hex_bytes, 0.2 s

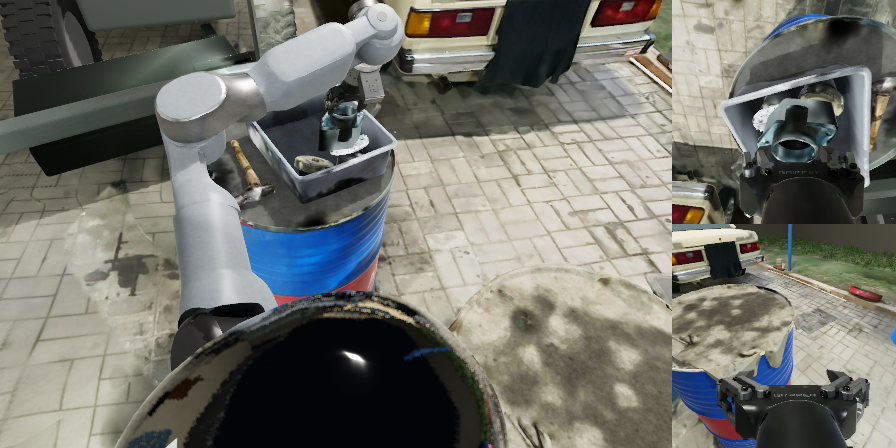R 505 698 -184, 47 57 67, 82 1 -58, 102. L 21 613 893, -14 87 47, -96 -1 -27, 68. Camera 866, 0 75 66, 100 0 0

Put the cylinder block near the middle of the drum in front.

800800800800800800000A3A64A72B8B87F992FBA5
